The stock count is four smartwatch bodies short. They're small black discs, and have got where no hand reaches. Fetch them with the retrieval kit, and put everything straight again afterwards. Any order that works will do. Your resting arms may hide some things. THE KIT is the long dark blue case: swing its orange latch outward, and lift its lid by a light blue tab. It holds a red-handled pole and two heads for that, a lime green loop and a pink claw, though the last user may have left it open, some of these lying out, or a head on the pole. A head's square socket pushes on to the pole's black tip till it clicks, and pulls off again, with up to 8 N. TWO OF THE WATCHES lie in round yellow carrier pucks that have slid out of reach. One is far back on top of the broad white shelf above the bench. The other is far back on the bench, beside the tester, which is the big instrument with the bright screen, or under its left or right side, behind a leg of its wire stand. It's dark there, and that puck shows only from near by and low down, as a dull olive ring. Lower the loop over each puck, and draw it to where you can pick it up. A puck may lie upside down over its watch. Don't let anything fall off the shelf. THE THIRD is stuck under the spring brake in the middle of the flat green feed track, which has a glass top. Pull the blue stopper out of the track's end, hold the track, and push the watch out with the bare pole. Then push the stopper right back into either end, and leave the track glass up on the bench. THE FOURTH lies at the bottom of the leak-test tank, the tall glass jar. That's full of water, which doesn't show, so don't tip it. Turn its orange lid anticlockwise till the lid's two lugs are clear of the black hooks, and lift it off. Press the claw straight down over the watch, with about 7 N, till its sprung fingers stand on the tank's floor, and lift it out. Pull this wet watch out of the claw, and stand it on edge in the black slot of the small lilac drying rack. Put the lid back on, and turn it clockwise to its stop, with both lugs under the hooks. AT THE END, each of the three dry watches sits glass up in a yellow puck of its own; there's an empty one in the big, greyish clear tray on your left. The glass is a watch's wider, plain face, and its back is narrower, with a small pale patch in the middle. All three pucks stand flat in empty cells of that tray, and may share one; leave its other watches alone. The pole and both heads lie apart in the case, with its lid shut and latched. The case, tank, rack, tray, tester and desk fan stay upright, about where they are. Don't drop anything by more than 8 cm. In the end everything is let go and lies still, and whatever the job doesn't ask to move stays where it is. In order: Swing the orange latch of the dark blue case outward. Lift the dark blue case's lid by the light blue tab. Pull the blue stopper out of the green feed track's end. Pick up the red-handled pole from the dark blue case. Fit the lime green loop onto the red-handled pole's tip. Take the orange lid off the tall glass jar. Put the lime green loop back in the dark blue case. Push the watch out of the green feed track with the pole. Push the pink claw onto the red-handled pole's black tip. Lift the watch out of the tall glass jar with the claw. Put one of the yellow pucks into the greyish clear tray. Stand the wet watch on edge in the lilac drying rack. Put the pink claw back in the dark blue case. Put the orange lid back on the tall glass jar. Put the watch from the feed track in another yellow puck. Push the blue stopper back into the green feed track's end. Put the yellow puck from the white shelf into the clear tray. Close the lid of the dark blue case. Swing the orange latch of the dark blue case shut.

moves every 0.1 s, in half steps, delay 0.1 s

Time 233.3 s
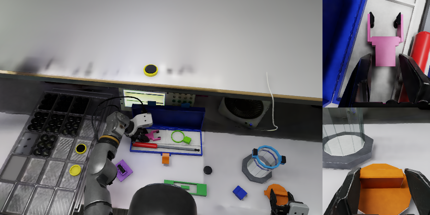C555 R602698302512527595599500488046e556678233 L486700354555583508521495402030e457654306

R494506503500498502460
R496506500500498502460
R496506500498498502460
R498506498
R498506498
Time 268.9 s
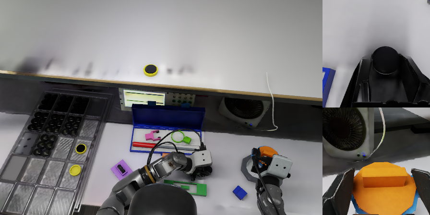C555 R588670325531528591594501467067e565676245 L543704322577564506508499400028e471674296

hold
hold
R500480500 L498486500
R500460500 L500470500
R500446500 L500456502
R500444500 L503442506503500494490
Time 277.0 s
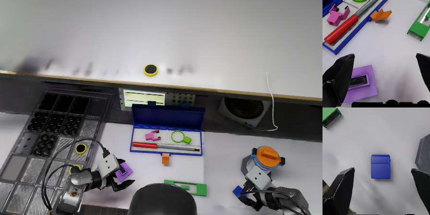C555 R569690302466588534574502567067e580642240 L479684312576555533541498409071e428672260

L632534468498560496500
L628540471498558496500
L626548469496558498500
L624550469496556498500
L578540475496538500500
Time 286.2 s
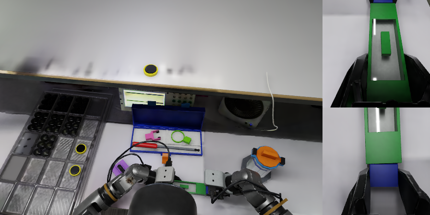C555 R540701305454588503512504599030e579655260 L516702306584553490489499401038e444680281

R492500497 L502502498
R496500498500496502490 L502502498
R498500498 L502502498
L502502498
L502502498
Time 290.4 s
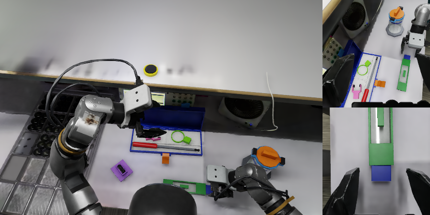C555 R539690305453588503510502599055e580649260 L498614326582551525522511403071e445622298

L461402580513456491500
L458418596507446489500e546434474
L465464608493440491500e553452487
L464498616483436489500
L474538611473438488500
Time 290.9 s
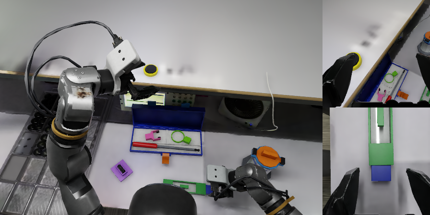C555 R539690305453588503511502599055e580649260 L493598344571545554555511418071e453609293

L473552605469438487500
L476538566479458490500
L475518532490476495500
L477498508500490500500
L490496503500494502500
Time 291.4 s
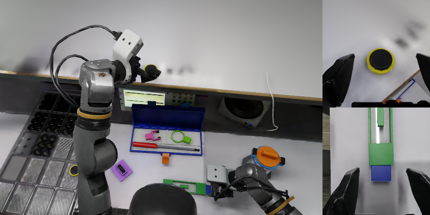C555 R539690305453588503511502599055e580649260 L490606358559549564575497434071e465607294

L496496498
L492496501
hold
hold
hold
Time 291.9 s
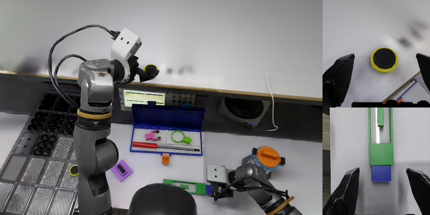C555 R539690305453588503511502599055e580649260 L490605358558549565576498435071e465606294

hold
hold
hold
L504512504500500500484
L507522505500500500484
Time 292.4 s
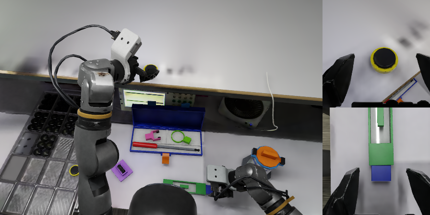C555 R539690305453588503511502599055e580649260 L489606358556550566577499436065e464607295

L518522500500504498491
L518516498
L514512499
L508512503
L508512503
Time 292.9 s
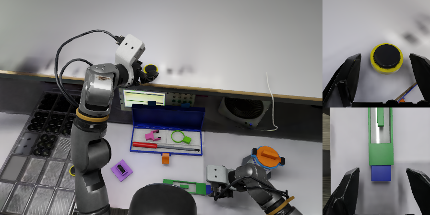C555 R539690305453588503511502599055e580649260 L491611359556551566576499435056e460611298

L508512503
L508510503
L504504502
hold
L502502498500502498460
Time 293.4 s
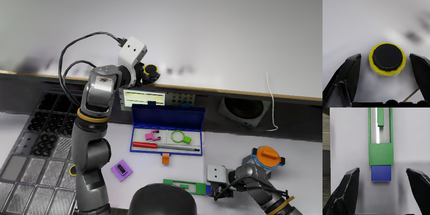C555 R539690305453588503511502599055e580649260 L492612360556550566576499435056e459613299

L504502498500502498460
L504500498500502496460
L502502498498502498462
L500502500498500498462
L498502502500500500462
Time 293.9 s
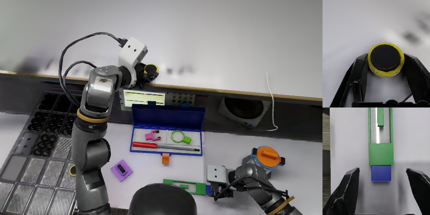C555 R539690305453588503511502599055e580649260 L493612360557550565576499435039e459613299

hold
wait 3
R491486533507520505500 L498490500
R482474566513542511500 L500480500
R474464589516558517500 L498472500
R476464590515562515500 L496468500506498501490
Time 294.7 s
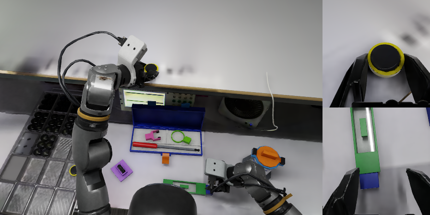C555 R536687314450585518529497596055e578653265 L493610360559550564575497434039e458614299

R478464590515562515500 L471476489526498496490
R482466588515562513500 L448480475545498492490
R486466590517562513500 L451470446563506488490
R488466589515562513500 L466440429577510487490
R490466591515564513500 L448448434577504483490
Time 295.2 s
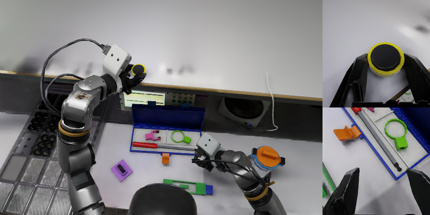C555 R530679334454574550568493573055e567661278 L482611357558529576577511437039e444629299

R490466591515564511500 L434458438575498481490
R496466593517566509500 L428464438576494477490e431616444
R496466593517566511500 L418470439576490475490e446622431
R486466590515562513500 L412488442568484474490
R486464592517562513500 L409504446562478470490
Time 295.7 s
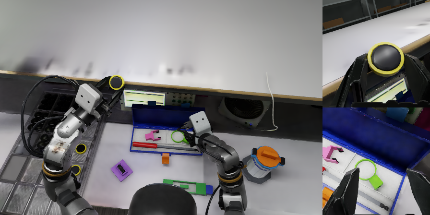C555 R524672353476562574594497534055e547665290 L467615348556485582582525449039e433656289

R490458595519564510500 L404534460540466470490
R492458595521564508500 L405548468525458470490
R496470563514542503500 L418576485498456472490
R503484530510520499500 L432596500479456472490
R505486510508506495500 L446600505468458475490
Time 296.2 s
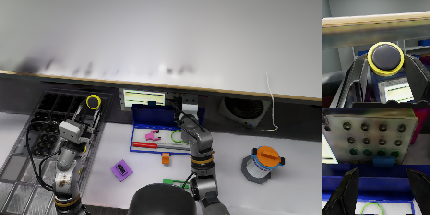C555 R522667369501555583600502497055e530661295 L450631344525469592597506476039e438679274

R494480505508500495500 L453608508460460475490
R494484503506498495500 L458608506456460478490
R492484503506498495500 L462608503454460476490
R492484503506498497500 L463608495454460478490
R494486503506498497500 L465606489456460478490
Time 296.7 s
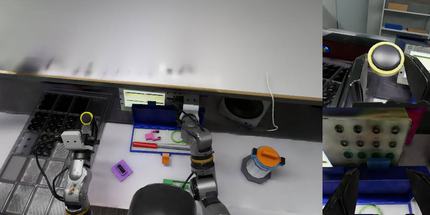C555 R523666369502554584600501496055e530661295 L439655346489500599598484511039e446686270

R494490501 L460596477458456482490
R496494500 L455590470460452483490
L450584456463448487490
L447580448465446489490
L442572439469442493490e531510489
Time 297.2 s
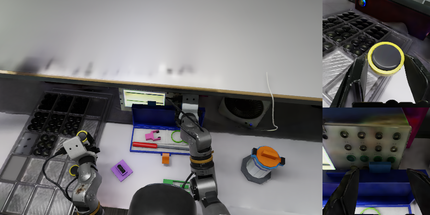C555 R522665369502552585600501497055e530661295 L430676339458532585584479550039e455689270

L440564433472442497490e527508486
L439558425472442499490
L441554419472440500490
L436550409474438504490
L435546405474436506490
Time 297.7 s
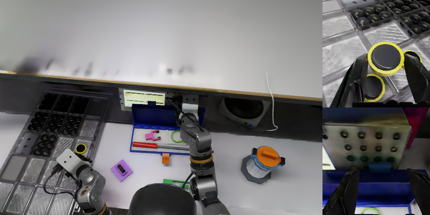C555 R522665369502552585600501497055e530661295 L416689324428549550553492584039e461690268

L458528437484460505490
L481508470492480505490
L495498492
L500498496
hold
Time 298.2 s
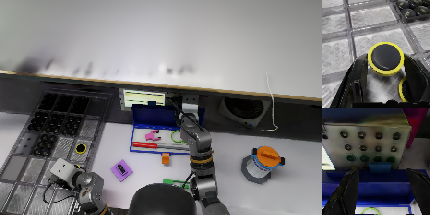C555 R522665369502552585600501497055e530661295 L410693316420550532537500593039e463691267

L502496500
hold
hold
hold
hold
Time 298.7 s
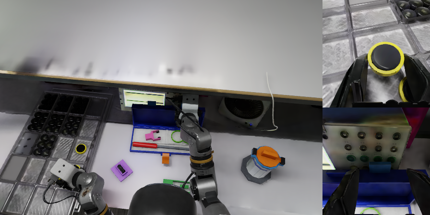C555 R522665369502552585600501497055e530661295 L411693316419550532536500593039e463691267

hold
hold
L481502508
L461506518
L452508522
L456510520
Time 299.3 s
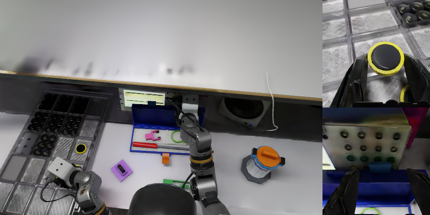C555 R522665369502552585600501497055e530661295 L406693318419549531536501593039e460690268

L463510517
L473512512
L481514510
L486514505
L488512501
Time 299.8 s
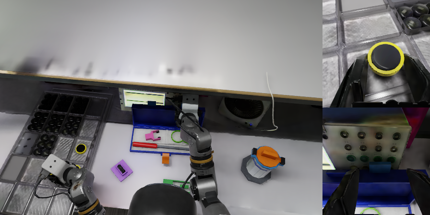C555 R522665369502552585600501497055e530661295 L401696320420550532537500593039e456690269

L492512501
L494514501
L496514500
L498508502
L500506500
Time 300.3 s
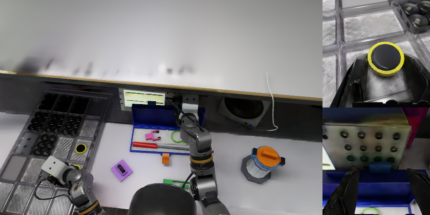C555 R522665369502552585600501497055e530661295 L400699320419549531535500593039e456690268

L500506500500502498514
L500506500500502498508
L500506500500502498506
L502506502
L502506500
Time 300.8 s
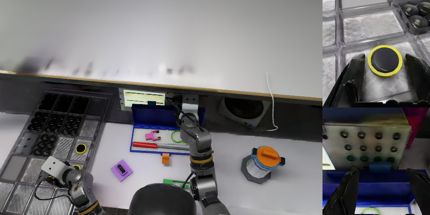C555 R522665369502552585600501497055e530661295 L400699320419549532536499593046e456690268

L502506500
L502504500
L500504500
L500504500
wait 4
R499514512500500500490 L502478500
R498526526500500500490 L502452502
R499534534500500500493 L508430499502500500536
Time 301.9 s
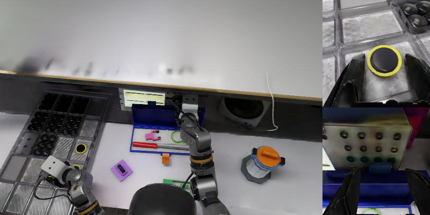C555 R522667371502552585600501497047e530661295 L401698321421552532538501593046e456689270

R499530532 L506418495506498503536
R500524526 L507430493506498503522
R499512516 L507442493504498504500
R501504508 L505452493504498504500
L506458495504498504500
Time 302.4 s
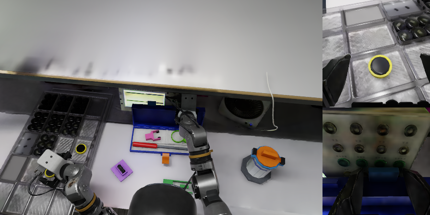C555 R522672375502553585600501497046e531660296 L403685320420551533538500592081e456687277

L504464498504498504500
L502466498504498504500
L502470498504498504500
L502472500506498503500
L502474500506498503500
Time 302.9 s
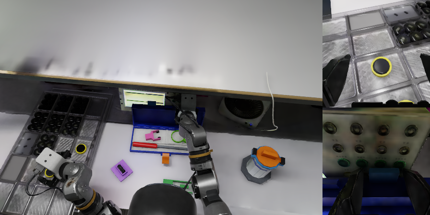C555 R522672376502553585600501497046e531659296 L404681319420551532537501593081e456686280

L502474502506498503500e491494507
L502476502e489494507
L503480506
L500488504
R500498502500500500484 L498488504
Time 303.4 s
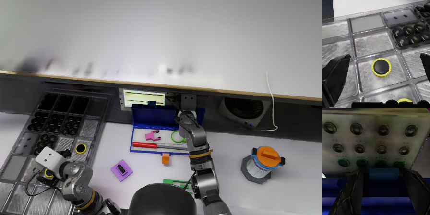C555 R522672376502553585600501497046e531659296 L405679319419550532537501593081e456685281

R500498502500500500484 L496488504
R496498500500498502491 L496488504
L498490504
L500494502
L500496502
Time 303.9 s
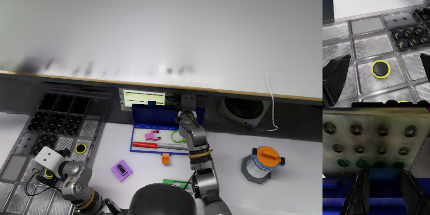C555 R522672376503553585600500497032e531660296 L404678319419549532537499593081e455685282

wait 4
R499496486504502500500
R498496472508502499500
R496494452512500499500
R494494438516498497500
R494498428518498496500
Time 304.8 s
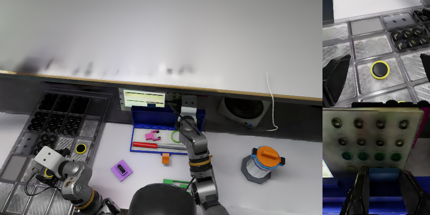C555 R522671369502546589600502497032e531667291 L404678319419549533537499593081e455685282

R494502450510500497500e503542464 Le500498502
R493504448510500497500
R495506466e506524475 Le500498502
R498506478e509514483 Le500500502
R495510468504498498500
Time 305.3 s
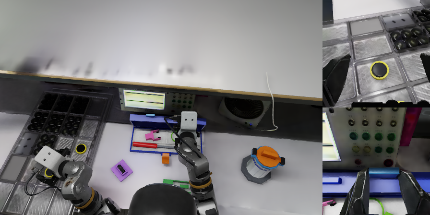C555 R521671360503539592600501497032e532676283 L404677319419548533537499593081e455685282

R496510472e510520477 Le500500502
R496510480e511512485 Le500500502
R493514470504500498500
R496512472e510518475 Le498500500
R494522456504500500500
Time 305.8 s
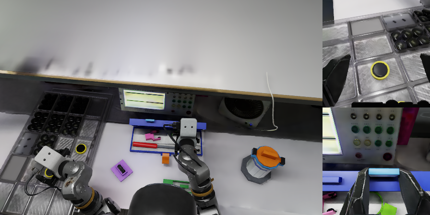C555 R521673353503535594600500497032e535679278 L404677319419548533537499593081e455685282

R496518472e512516475 Le498500500
R494526458502500502500
R492538451
R493550440498500500500
R493556448490498499500
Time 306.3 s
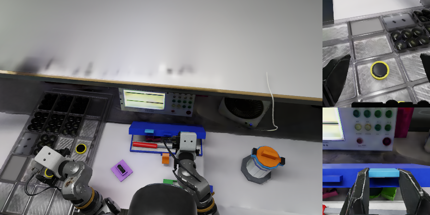C555 R520679344503533594600501497032e537684269 L405677319419548533537499593081e455685282

R494556458486500499500
R495544470486500499500
R498542478484500499500
R498542482484500499500
R498546482482500502500
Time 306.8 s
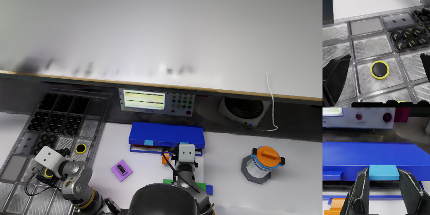C555 R520686339503539592600500496032e538686263 L405677319419549533537499593081e455685282

R499538486484500501500e501502492 Le498498502
R499534488486500499500
R499534488486500499500
R499534488486500499500
R499538488486500499500
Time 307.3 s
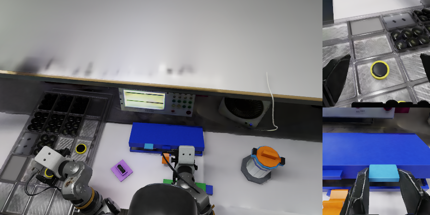C555 R520689337503544590600500496032e538686262 L405677319419549533537499593081e455685282

R499536488486500499500
R499534490486500501500
R499532490486500501500
R499532490488500501500
R499524492490500501500
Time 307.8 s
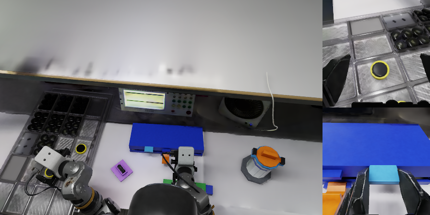C555 R520692337503548587600500497032e538686262 L405677319419549533537499593081e455685282

R499520492492500501500
R499518492494500501513
R499516494494500501513
R497516494494500501509
R498512496
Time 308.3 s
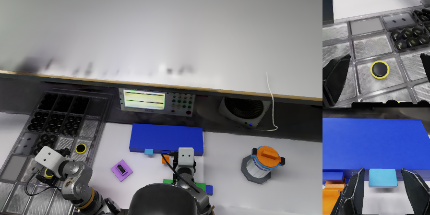C555 R520694336503550586600500497044e538686261 L405678319419549533537499593081e455685282

R500508496
R500506496
R500506498
hold
hold
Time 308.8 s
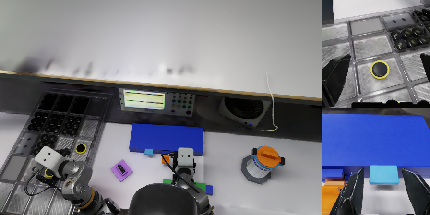C555 R520695336503552586600500497045e538686261 L405678319419549533537499593081e455685282

hold
hold
Re506500501 Le500498502
R499490490
R500480480
R498480482e502500496 Le500498502
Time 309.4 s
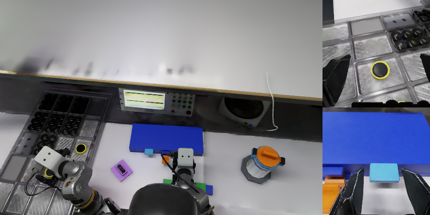C555 R520694334503552585600500497045e538686261 L404677319419548532537499593081e455685282

R498480480
R499488488e504500500 Le500498502
R498482482
R476470480504478500460
R456452480508458499460
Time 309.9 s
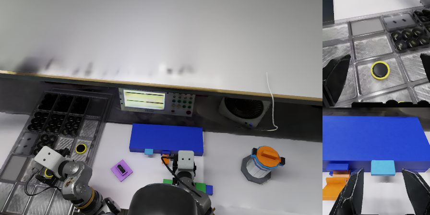C555 R518690331501551586600501499031e540686260 L404677319419548532537499593081e456685282

R439470473508440499469
R435490468506436501489
R440534455500436500500
R435558448498434504500
R459564468498456502500
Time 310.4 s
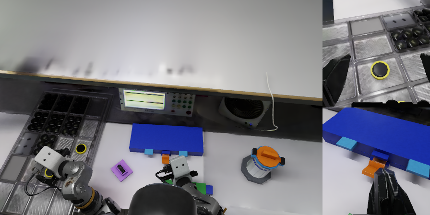C555 R506692323460550577589500546000e550684260 L404677319419549533537499593081e456685282

R477550492502478504500
R494528523502494504500
R506516540
R510492545
R512474543
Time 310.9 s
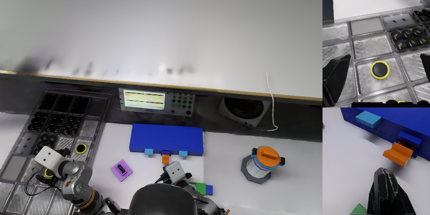C555 R502699326451549572583501555000e555682261 L404677319419549533537499593081e456685282

R513466537
R514464539
R515472537
R513480535
R513486531
